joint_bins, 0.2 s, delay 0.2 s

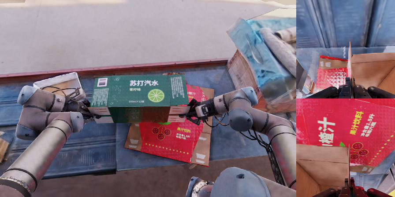R joints 62 -95 130 -102 -45 -120, 416 -166 158, 9 76 -64, -99 12 0, 3. L joints 87 -85 124 -131 -135 88, 444 231 165, -2 -71 -70, 100 -3 0, 3. Camera 60 25 995, 48 -4 -87, -8 -100 0

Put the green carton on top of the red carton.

122 127 128 131 127 125 1 124 131 124 128 128 127 0
